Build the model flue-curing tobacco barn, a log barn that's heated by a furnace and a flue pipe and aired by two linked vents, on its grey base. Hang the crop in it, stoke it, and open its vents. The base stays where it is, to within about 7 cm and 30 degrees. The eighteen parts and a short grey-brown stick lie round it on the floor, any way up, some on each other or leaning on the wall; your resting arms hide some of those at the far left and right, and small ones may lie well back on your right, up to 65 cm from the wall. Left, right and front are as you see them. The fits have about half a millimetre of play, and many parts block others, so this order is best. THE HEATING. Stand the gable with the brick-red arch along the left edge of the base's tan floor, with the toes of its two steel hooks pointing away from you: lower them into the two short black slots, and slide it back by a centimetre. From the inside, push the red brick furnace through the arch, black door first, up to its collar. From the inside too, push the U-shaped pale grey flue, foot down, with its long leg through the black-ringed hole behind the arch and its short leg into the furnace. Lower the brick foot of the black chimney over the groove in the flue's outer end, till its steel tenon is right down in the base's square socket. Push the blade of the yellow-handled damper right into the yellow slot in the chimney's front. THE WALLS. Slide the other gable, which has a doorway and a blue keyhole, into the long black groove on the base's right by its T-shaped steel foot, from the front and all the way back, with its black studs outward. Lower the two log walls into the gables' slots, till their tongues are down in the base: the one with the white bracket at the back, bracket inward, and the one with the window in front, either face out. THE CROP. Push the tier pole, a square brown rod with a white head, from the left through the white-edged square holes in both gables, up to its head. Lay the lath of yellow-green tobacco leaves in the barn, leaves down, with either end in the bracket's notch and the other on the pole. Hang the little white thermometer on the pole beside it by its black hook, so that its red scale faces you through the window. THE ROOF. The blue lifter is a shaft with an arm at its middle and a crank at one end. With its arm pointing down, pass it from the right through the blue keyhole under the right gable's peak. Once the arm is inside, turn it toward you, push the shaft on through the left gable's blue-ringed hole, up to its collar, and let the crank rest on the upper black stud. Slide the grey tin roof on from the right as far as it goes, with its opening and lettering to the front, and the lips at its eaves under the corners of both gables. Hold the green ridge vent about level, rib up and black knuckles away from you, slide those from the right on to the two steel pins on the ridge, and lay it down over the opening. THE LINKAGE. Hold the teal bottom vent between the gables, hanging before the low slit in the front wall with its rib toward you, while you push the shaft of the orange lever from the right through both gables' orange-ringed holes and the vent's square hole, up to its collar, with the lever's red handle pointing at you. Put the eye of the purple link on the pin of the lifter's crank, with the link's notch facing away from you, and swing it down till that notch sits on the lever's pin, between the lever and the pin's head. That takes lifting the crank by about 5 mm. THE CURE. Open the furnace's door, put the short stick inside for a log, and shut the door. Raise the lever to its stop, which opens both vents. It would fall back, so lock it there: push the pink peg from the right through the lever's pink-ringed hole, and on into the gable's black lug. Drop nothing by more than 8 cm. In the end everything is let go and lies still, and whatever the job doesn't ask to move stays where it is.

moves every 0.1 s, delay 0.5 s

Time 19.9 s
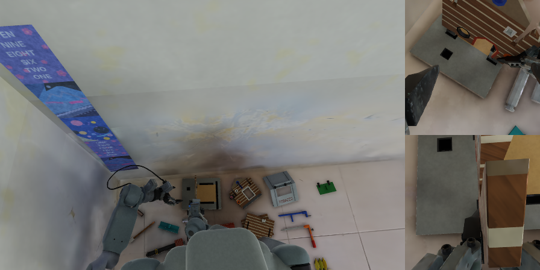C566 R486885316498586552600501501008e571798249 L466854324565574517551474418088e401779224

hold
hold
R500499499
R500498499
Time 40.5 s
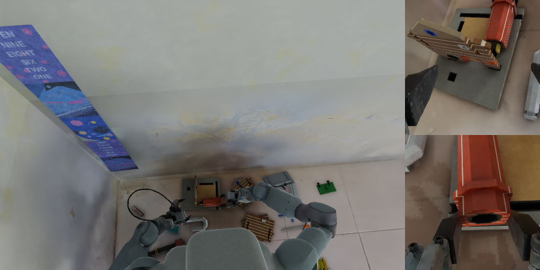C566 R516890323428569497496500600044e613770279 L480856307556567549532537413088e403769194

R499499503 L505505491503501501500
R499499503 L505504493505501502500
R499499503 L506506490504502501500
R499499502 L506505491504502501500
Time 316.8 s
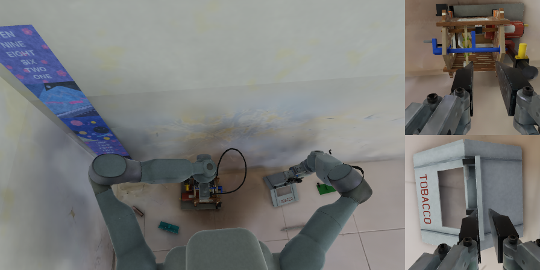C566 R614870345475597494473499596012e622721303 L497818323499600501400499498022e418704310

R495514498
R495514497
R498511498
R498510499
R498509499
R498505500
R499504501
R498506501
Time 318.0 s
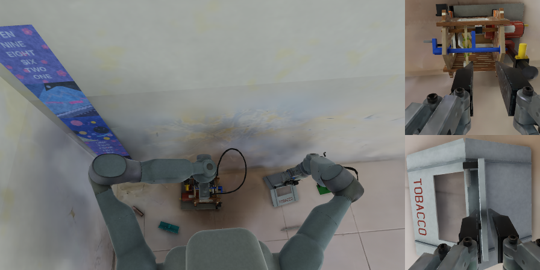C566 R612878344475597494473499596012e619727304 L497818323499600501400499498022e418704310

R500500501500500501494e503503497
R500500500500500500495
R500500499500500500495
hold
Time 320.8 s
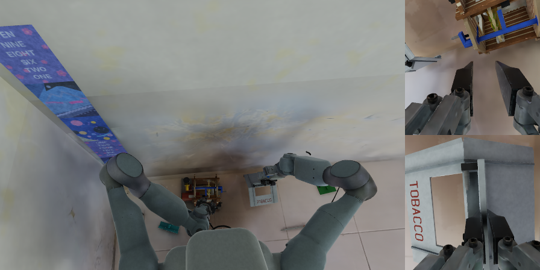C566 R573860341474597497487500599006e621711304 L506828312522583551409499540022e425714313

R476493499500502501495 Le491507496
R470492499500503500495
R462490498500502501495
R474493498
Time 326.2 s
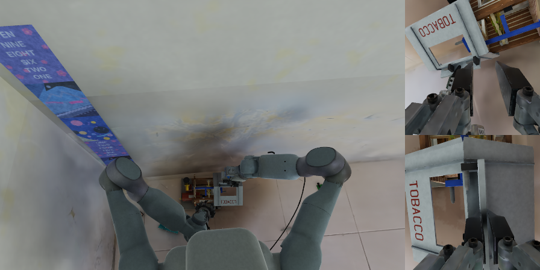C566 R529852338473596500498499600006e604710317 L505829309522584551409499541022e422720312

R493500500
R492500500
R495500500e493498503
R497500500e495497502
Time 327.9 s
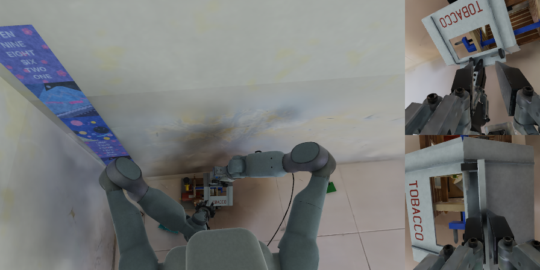C566 R514852338473596500499499600006e592710322 L505829309522584551409499541022e422720312

R490500500e488497503
R491500500e487495503
R493500500
R495500500
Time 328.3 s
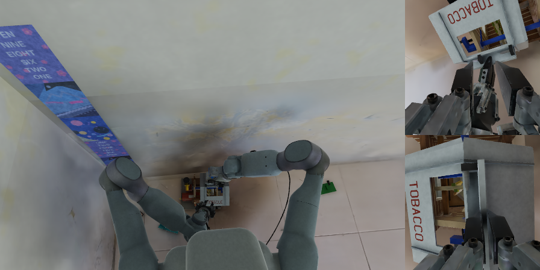C566 R511852338473596500498499600006e587709324 L505829309522584551409499541022e422720312

R497500500
R497500500
R498500500
R498500500
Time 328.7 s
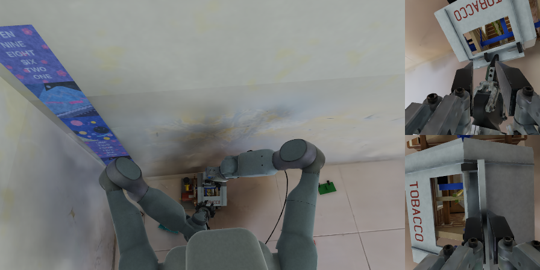C566 R507852337473596500498499600006e584708325 L505829309522584551409499541022e422720312

hold
hold
hold
hold
R499500500500500501495
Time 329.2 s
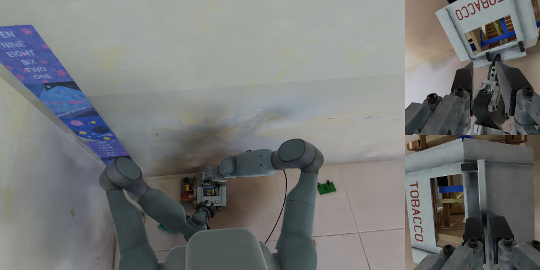C566 R507852337473596500498499600006e583708325 L505829309522584551409499541022e422720312

hold
R498500500
R495500500
R493500500
R492500500
R496500500
R498501500500500499495
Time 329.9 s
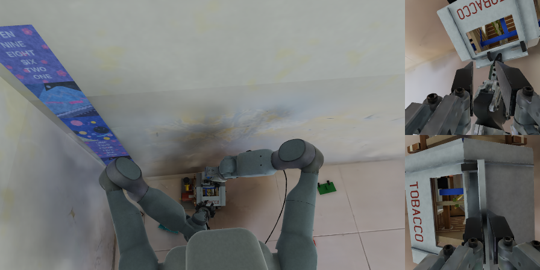C566 R506852337472596501498499600006e583709325 L505829309522584551409499541022e422720312

R496501500e491497502
R494500500e490498502
R493500500
R493501500
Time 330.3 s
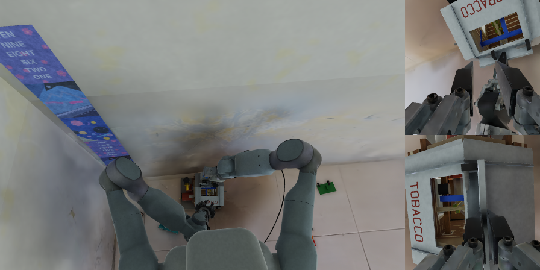C566 R504852337472596501498499600006e581709326 L505829309522584551409499541022e422720312

R496501500
hold
hold
hold
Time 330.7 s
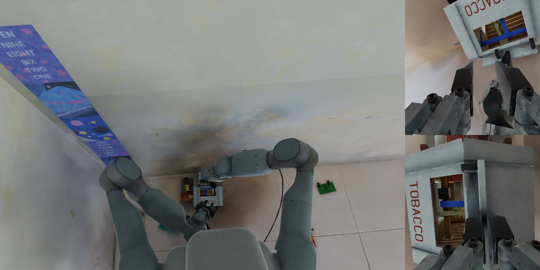C566 R502852337473596500498499600006e578709326 L505829309522584551409499541022e422720312

R498500500
R495500500
R493500500
R493500500
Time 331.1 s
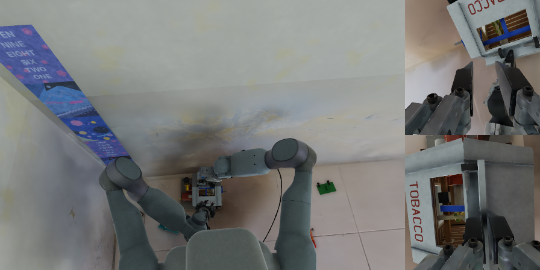C566 R500852337473596500498499600006e577709326 L505829309522584551409499541022e422720312

R496500500
R497500500
R497500500
R497500500
R497500500
R497500500
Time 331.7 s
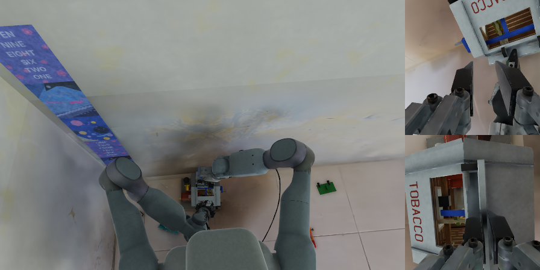C566 R499852337473596500498499600006e576709327 L505829309522584551409499541022e422720312

R497500500
R497500500
R497500500
R497500500
R497500500
R497500500
R497500500
R497500500500500501514
R497500500500500501510
R499500500500500500507
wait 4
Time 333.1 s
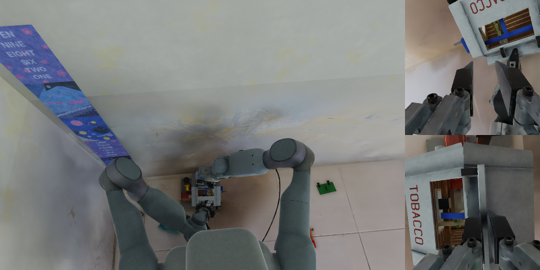C566 R498852337472596500498499600014e576709327 L505829309522584551409499541022e422720312

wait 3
R504489500
R508477500
R517476500500499499531
R524480499500499497531
R532494499500499496522
R534504499501499496506
R538510498500499495500e503490498
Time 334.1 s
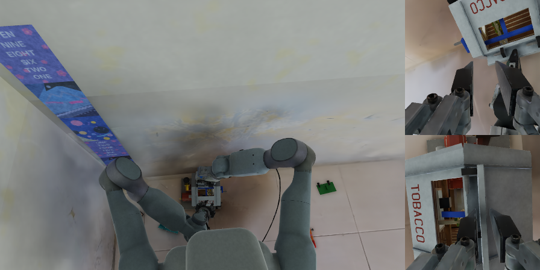C566 R500848338473596501499499600015e578706326 L505829309522584551409499541022e422720312

R524507498500499497500e496490499
R524506500500499497500
R530508499500498496500
R538509500500499495500
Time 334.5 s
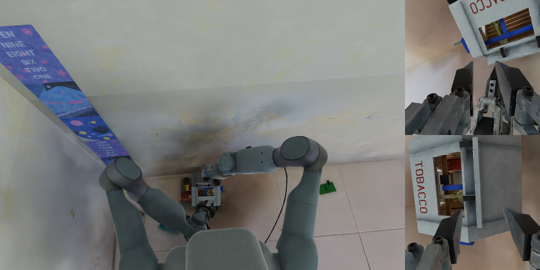C566 R511844338477597501498498600045e583699324 L505829309522584551409499541022e422720312

R524506499500499497500
R524506499500499497500
R530507499500499496500
R538509499500499495500e503496498
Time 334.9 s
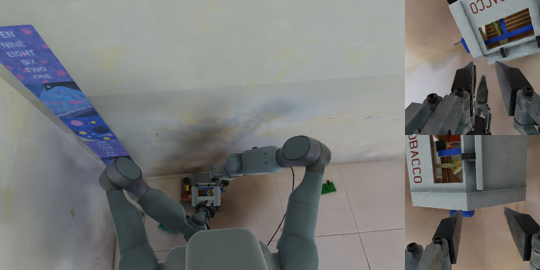C566 R523847338482598501496498600045e584697324 L505829309522584551409499541022e422720312

R523506498e499496500
R524506499501499497500
R530508500501499496500
R538510499500499495500
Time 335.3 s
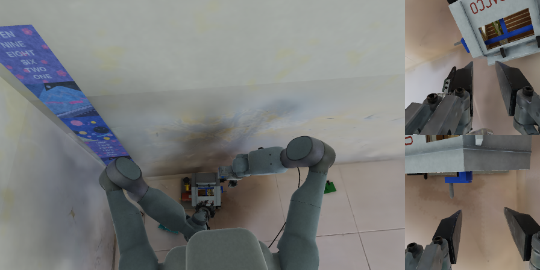C566 R535849339488599502495498600045e586696323 L505829309522584551409499541022e422720312

R524506500
R524506500500500497500
R530508500500499496500
R538510500501499495500
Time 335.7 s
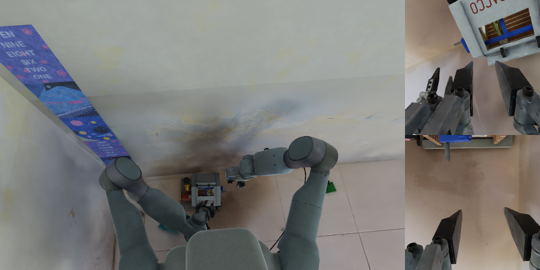C566 R546852339493600502493497600045e588695322 L505829309522584551409499541022e422720312

R525507499
R524507499500499497500
R530508501500499497500
R538510500500499495500
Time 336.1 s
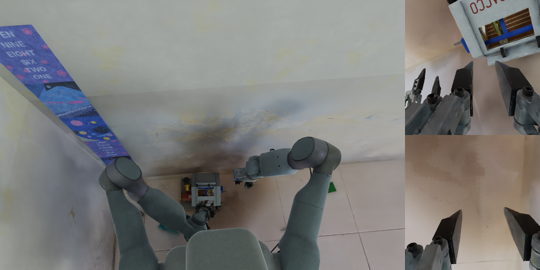C566 R557855339498600503492497600045e590696322 L505829309522584551409499541022e422720312

R526507499500499497500
R524507499500499497500
R531508500500499496500
R538510500500499495500
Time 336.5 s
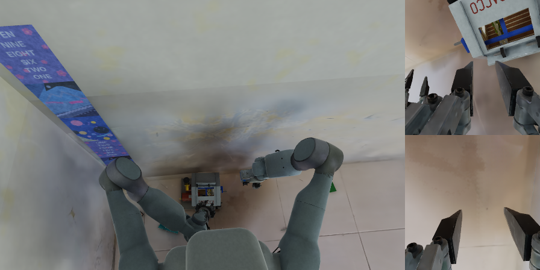C566 R568858340502600504491496599045e592696321 L505829309522584551409499541022e422720312

R525507499500500497500
R524507499501500497500
R530508501501499496500
R538509499500499495500
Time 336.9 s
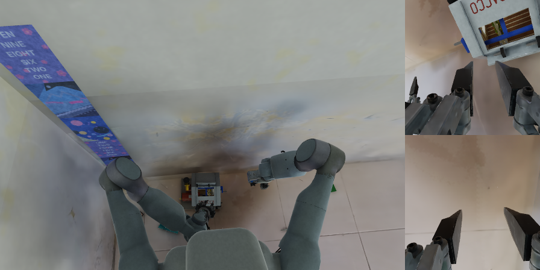C566 R580860340507600504489497599045e594698321 L505829309522584551409499541022e422720312

R525506499
R525507499500499497500
R530509501500499496500
R538510500500499495500e511511496
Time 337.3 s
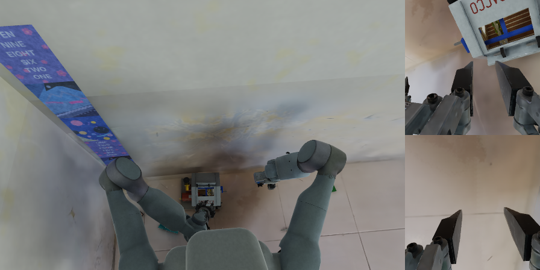C566 R592863340512599505488496599045e595700320 L505829309522584551409499541022e422720312

R525506499e510507496
R524506499500500497500
R529508501501499497500
R538510499501499495500
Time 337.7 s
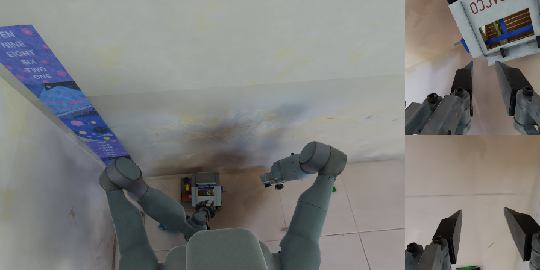C566 R603866340517598506487497599045e597702320 L505829309522584551409499541022e422720312

R526507498500499497500
R524506500500499497500e509509496
R531508501500499496500e512512494
R537510499500500495500
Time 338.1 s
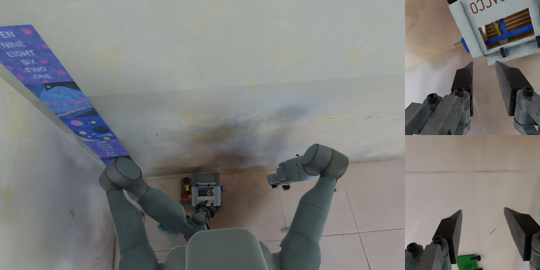C566 R614869341522597507485496599045e600706319 L505829309522584551409499541022e422720312

R522507500
R523506500500499497500
R531508501501498497500
R539509500501499495500e512516493
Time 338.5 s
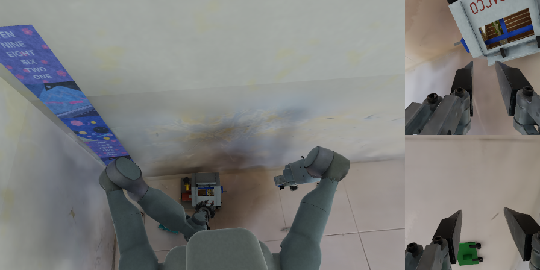C566 R627871341527596508484497599045e603710317 L505829309522584551409499541022e422720312

R526506498500500496500
R522507500500500498500
R528509502500498497500
R538509500500499495500
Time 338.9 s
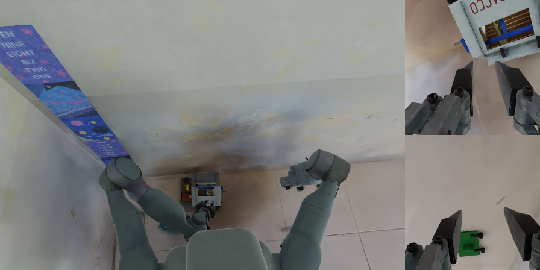C566 R637874341531595509482496598045e605714316 L505829309522584551409499541022e422720312

R525506499500499497500
R525506500501499497500e508512493
R531508501501499496500e508517492
R534509499500499495500
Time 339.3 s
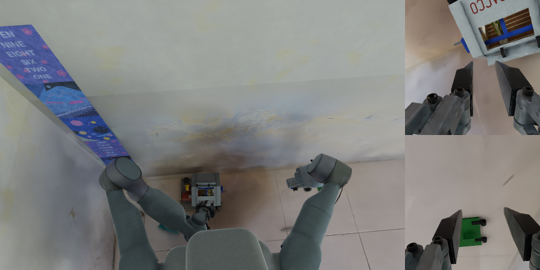C566 R649877342536593510481497598045e608719314 L505829309522584551409499541022e422720312

R523507500500499497500
R518506501500499498500
R518505501500499498500
R518504500500499498500
